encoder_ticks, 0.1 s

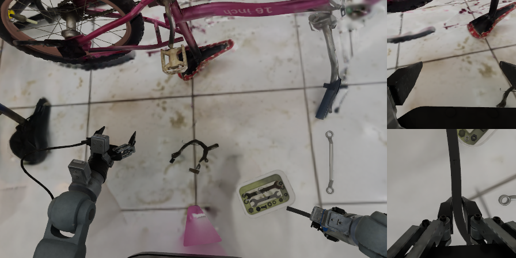R joints -29 7 -69 101 24 -17 -15, 170 -407 94, 5 13 -99, 94 -35 0, 14. L joints 91 -76 -29 -116 -10 30 2, 429 215 247, 82 -12 -56, -15 -99 -1, 101. Camera 230 -118 1084, 23 12 -97, 3 -99 -12
1714,2133,1260,3197,2325,1858,1876,14,3085,1183,1713,726,1937,2392,2073,101

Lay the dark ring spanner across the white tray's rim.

1699,2154,1271,3244,2445,1786,1971,0,3085,1183,1713,726,1937,2392,2073,101
